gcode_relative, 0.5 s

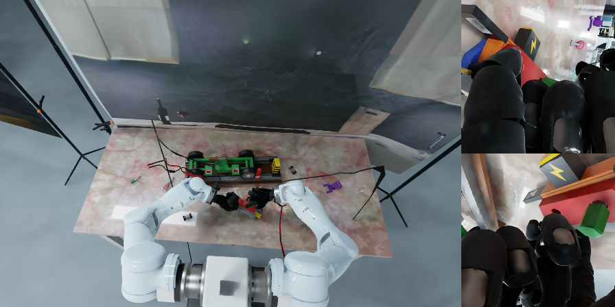R 377 -105 63, -14 25 -96, -19 -96 -22, 28, tips -31 -123 201, -7 -160 190, -6 -127 125, 12 -123 117, 18 -112 91. L 405 -27 39, 34 -41 -85, -49 -84 21, 0, tips 14 143 198, 14 135 183, 4 121 123, 13 120 110, 29 119 94. Camera -91 -23 1274, 54 3 -84, 5 -100 0

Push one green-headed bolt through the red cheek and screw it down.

T1 G91 G1 X-1.3 Y0.7 Z-7.2 A-12.9 B-7.2 C18.4 S31.1
T2 G91 G1 X1.0 Y-1.0 Z3.0 A-0.3 B-0.2 C0.0 S0.0
